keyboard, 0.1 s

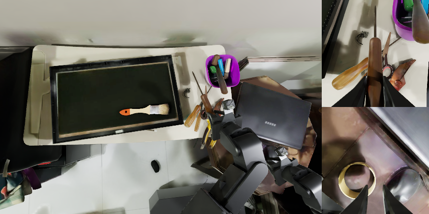R 506 676 -87, -11 94 32, 89 -5 46, 22. L 243 577 91, -19 75 63, 95 -1 31, 25. Camera 768, 9 98 19, 100 -10 0

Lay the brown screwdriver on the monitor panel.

R> a1 L> d1 r1 s1 e1 x8
